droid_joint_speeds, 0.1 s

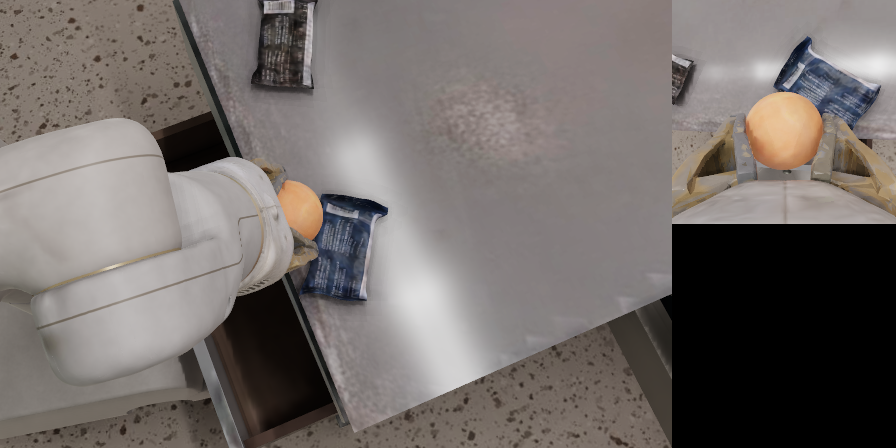R joints -41 -10 51 102 23 61 -4, 325 -113 76, 35 31 -88, 20 -95 -25, 58. Camera 329 -299 625, 6 30 -95, 98 -19 0

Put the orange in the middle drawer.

[-0.25, -0.25, -0.18, 0.21, 0.40, 0.16, -0.42, 0.89]
